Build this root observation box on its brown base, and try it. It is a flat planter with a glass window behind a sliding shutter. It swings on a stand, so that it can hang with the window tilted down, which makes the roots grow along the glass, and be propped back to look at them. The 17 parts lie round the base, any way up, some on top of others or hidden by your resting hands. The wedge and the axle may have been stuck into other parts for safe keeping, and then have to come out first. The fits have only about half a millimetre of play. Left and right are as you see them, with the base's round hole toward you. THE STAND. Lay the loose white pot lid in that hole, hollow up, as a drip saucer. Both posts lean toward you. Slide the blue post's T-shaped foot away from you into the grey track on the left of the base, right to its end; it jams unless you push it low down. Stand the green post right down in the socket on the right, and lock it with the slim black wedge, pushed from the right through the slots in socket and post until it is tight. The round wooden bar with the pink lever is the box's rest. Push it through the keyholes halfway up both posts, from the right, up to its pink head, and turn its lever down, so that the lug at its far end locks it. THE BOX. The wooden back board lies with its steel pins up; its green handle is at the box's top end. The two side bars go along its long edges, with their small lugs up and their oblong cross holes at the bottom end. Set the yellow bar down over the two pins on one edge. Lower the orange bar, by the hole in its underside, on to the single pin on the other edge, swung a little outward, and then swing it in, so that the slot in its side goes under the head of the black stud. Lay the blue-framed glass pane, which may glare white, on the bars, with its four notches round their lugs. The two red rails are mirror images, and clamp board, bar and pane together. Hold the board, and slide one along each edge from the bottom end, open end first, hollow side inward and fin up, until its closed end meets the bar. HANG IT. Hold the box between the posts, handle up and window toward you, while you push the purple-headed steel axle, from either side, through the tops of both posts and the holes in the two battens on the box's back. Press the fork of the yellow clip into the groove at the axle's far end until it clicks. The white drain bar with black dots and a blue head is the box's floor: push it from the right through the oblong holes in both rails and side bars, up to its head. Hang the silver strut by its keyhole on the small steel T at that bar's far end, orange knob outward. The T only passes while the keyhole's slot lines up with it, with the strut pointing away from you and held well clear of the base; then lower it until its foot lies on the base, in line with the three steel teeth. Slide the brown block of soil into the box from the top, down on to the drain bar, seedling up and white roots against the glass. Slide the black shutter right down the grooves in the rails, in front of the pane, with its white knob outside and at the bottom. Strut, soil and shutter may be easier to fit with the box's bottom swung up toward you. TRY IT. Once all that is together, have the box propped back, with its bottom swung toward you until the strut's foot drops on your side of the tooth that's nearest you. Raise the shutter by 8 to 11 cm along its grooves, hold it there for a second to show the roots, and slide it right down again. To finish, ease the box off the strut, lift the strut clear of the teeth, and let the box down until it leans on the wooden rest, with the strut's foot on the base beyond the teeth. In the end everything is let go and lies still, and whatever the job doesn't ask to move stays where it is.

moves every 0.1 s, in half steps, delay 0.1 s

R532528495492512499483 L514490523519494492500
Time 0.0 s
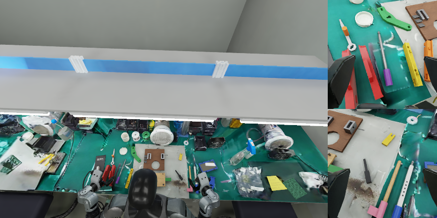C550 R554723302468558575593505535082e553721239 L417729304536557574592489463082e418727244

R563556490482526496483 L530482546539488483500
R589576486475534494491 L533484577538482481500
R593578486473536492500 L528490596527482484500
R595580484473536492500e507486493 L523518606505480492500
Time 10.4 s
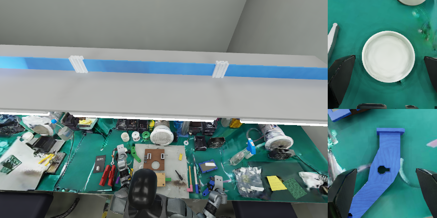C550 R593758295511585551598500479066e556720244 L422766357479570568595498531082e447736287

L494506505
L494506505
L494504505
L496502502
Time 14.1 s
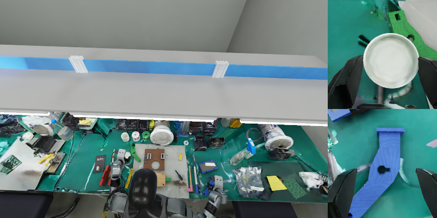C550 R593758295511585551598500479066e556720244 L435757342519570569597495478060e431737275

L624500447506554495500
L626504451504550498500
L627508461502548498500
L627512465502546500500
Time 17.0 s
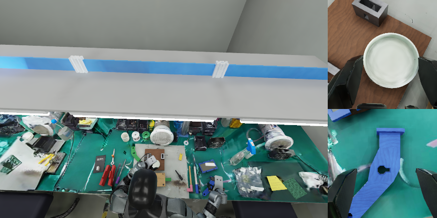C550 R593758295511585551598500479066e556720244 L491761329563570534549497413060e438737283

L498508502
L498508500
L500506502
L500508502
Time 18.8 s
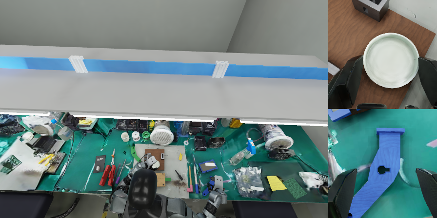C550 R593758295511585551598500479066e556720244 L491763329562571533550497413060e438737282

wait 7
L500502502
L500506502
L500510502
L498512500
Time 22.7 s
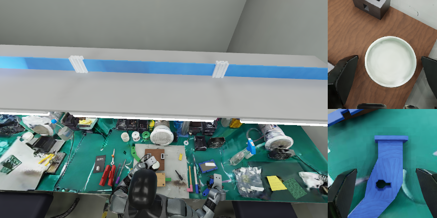C550 R595764299511585552598501479066e556722249 L491765330562570534550498413075e438738282

R498510502
R500510504
R500512504
R498512504
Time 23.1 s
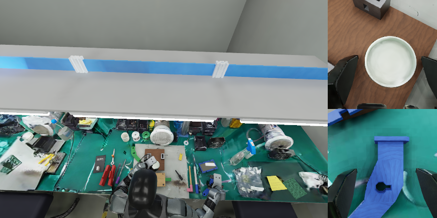C550 R595765300511585552598500479066e556722249 L491765330562570534550498413075e438738282

R498512504
R498512504
R498510502
R498508500
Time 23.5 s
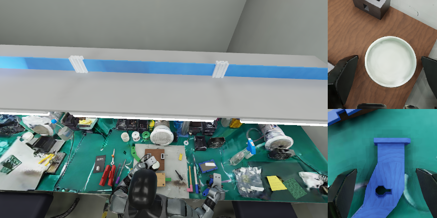C550 R595766301511585552598500478066e556722250 L491765330562570534550498413075e438738282

R498506500
R498504500
R498504500
R498504500
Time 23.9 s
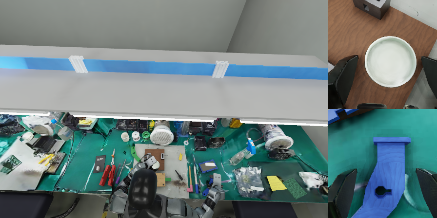C550 R595766301511585551598500479066e556722250 L491765330562570534550498413075e438738282

R498504500
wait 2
R498504500
R498502502
hold
R498500500500498500460
R500502500500498500460
R500502500500500500460
R500502498500500500461
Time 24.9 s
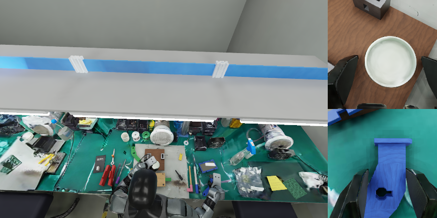C550 R595766301511585552598500480039e556722250 L491765330562570534550498413075e438738282

R500502498500500500461
R500502498500500500461
hold
hold
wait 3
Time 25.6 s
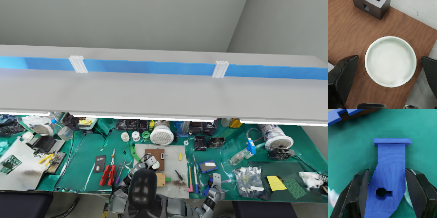C550 R595766301510585552598500480039e556723250 L491765330562570534550498413075e437737282

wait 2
L494490497
L487480493
L485474489
L487474487
L487474485
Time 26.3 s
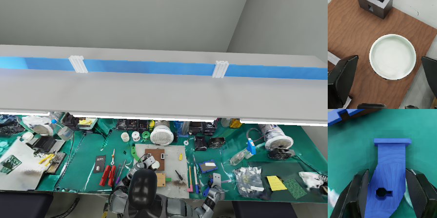C550 R595766301510585552598500480039e556723250 L488762329561571535550500414075e436737282

L485474487
L485472487
L487474487
L493482491
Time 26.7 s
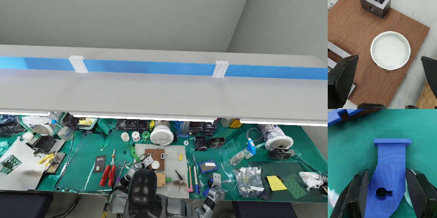C550 R595766301510585552598500480039e556723250 L485757327561571535550499414075e434736282

L498490496
hold
hold
hold
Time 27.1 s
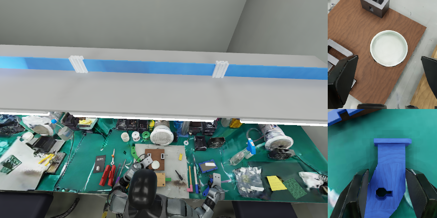C550 R595766301510585552598500480039e556722250 L485756326562571535550499414075e433736282

R498480500 L485502533519492510494
R498460500 L470504567538482521494
R498442504 L459502588553476530488
R501428514506496497490 L457500586555476531488
R489412517514474499490 L456492576557480533488
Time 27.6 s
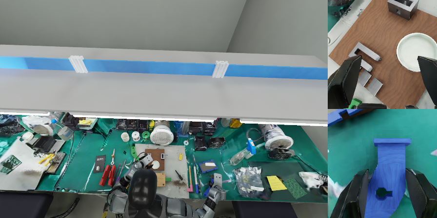C550 R595763299512586550598500478039e557721249 L481756335552569551556518419066e433736282

R477398516520454498490 L458484570559484533488
R462390529528440502490 L465474559561488533488
R447392541533438507490 L470466551561490533493
R432398550533438513490 L477458538561492533500
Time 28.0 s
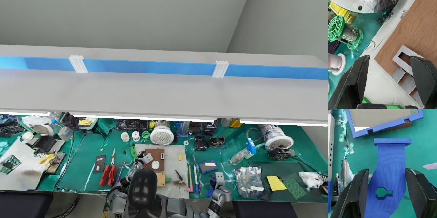C550 R591747301498581559600502501039e560714245 L473753348532552579555558440047e431736280

R424406551532440517490 L481452530563494533500
R412416554532444523490 L487446515563496533500
R404422555534448527490e514478519 L495440506563500533500
R394428555535450531490e510482519 L503434492563502531500
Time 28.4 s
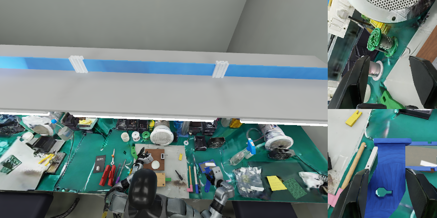C550 R579733310468567567594510534039e562711248 L470745353521525595543584468046e430736279

R386434556533450533490 L511432483565504530500
R382438556533456537490 L519428468565506528500
R382442550533458537490 L525428460565508528500
R379446543532460539490 L531428445565512526500
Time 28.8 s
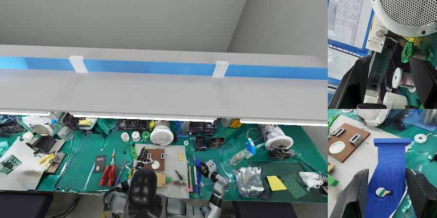C550 R560723320440545566578519559039e563711253 L472734351522492597527596502046e428735278

R379448541532462539490e489522537 L536428435565514526500
R379448537532466539490e485526537 L541432422564516525500
R377446535534466541490 L545432412564518523500
R374442531536468543490 L546442402564520523500
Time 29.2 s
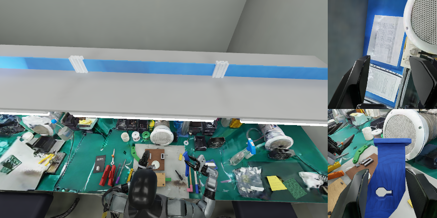C550 R540716328420516558560524576039e560717260 L478722340534461586514592536046e426735277

R378442525536470543490 L545450392564522521500
R377442519536474543490 L532470425541516512500
R379438517536476543490 L515488463521508506500
R381434512536478543490 L505498488506502501500
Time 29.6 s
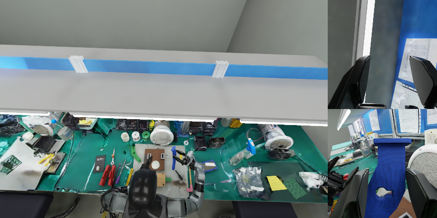C550 R519709333413483546542523588039e550727268 L485714326547442566511578561046e425734275

R382430510536478543490 L501500494
R387426516532484543490 L501500494
R392426525526488542490 L501500494
R429450516516492527490 L502500496
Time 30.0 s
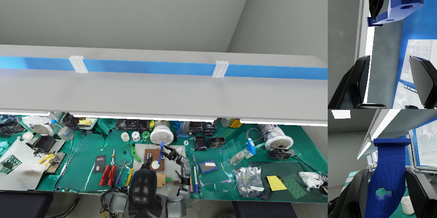C550 R499698337419451532527518595039e536733277 L485714325548441565511578562046e425734275

R464474503511494509490 L502500496
R487486493508496499490 L500502496
R487484491508496499490 L500502496
R489482491508496499490 L502500496
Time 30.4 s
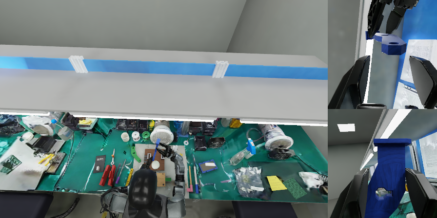C550 R494696340423445531525518595039e530733280 L485714325548441565511577562046e425734275

R489482489510494499490 L500502496
R489484489510494501490 L500502496
R489484489508494501490 L502502496
R489482491508494499490 L502502496
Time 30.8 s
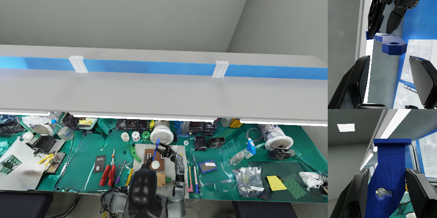C550 R494696340423445531525518595039e530733280 L485714325548441565511577562046e425734275

R489482489508494499490 L502502496
R489482489510494499490 L500502496
R489480489510494501490 L500502496
R489480489510496501490
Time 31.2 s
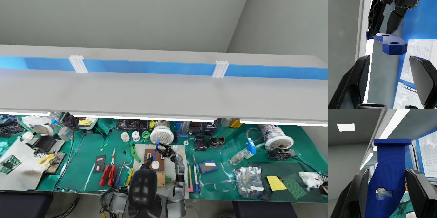C550 R494696340422445531525518595039e530733280 L485714325548441565511577562046e425734275

R489482491510496501490
R483472485510494501490
R476462480508494499490
R478464480508494499490
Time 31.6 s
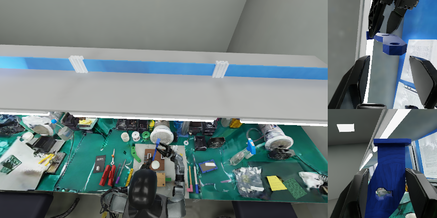C550 R494695340423445531526518595039e530733280 L485714325548441565511577563046e425734275

R482470481510492501490
R489482487508494503490
R491486491508494503490
R493486491508494501490
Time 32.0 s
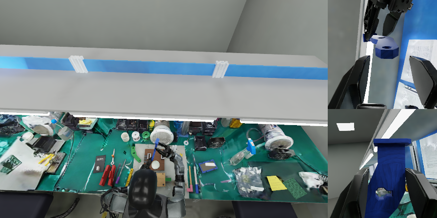C550 R492694339422445531526517595039e530733280 L485714325548441565511577563046e425734275

R493488491508494501490
R493488491508494501490
R493486493508494501490
R493488493508494501490
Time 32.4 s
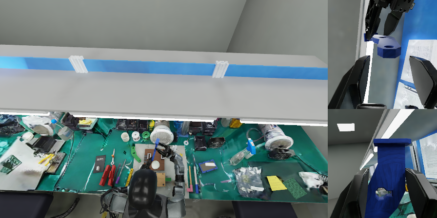C550 R493695339422445531525518595039e530733280 L485714325548441565511577563046e425734275

R495488492510494501490
R495486492510496501490
R495486492510496501490
R493484491510496499490
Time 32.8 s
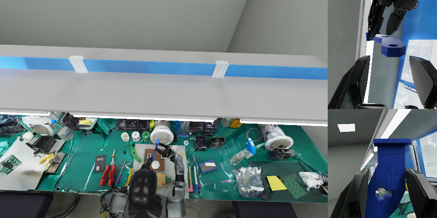C550 R493696340423445531525518595039e530733280 L485714325548441565511577563046e425734275

R493484491510496499490
R491482491510496499490
R491482491508496499490
R491482491508496501490
R491482491508496501490
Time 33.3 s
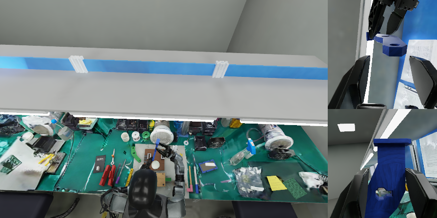C550 R493696340422445531525518595039e530733280 L485714325548441565511577563046e425734275

R491482491510496501490
R491482491510496501490
R491482491510496499490
R491482491508494499490
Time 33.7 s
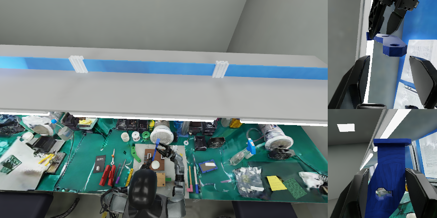C550 R493696340423445531525518595039e530733280 L485714325548441565511577563046e425734275

R491482489508494499490
R491482489508494501490
R491480489510496501490
R491480489510496501490
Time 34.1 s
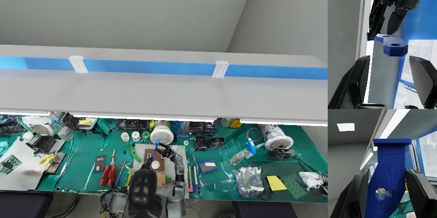C550 R493696340422445531525518595039e530733280 L485714325548441565511577563046e425734275

R489470485510496501490
R484460481510494501490
R484464481508494501490
R488470483508494501490
R491478487508494501490
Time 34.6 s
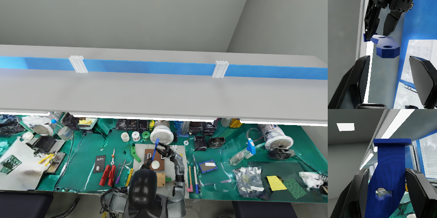C550 R493694339422445531526518595039e530733280 L485714325548441565511577563046e425734275

R493486491508494501490
R493486491508494503490
R495488492508494503490
R495488492508494501490
